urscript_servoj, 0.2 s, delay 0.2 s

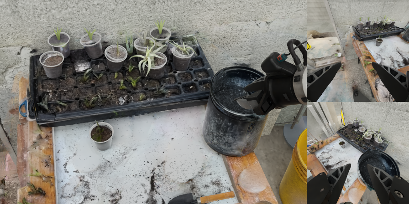R joints -69 -39 96 -95 0 52 76, 488 -323 297, 53 47 -70, 67 -74 0, 45. L joints 117 -80 -124 -134 5 50 -51, 353 302 201, 77 -23 -59, -28 -96 0, 82. Camera -6 -8 951, 61 -13 -78, -18 -98 2
servoj([-1.2015, -0.6837, 1.6747, -1.6588, 0.0074, 0.9037, 1.3181]) # right
rq_move(116) # right
servoj([2.0468, -1.3876, -2.1576, -2.3350, 0.0925, 0.8662, -0.8913]) # left
rq_move(0) # left

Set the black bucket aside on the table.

servoj([-1.2072, -0.7054, 1.6613, -1.6491, 0.0030, 0.8902, 1.2938]) # right
rq_move(120) # right
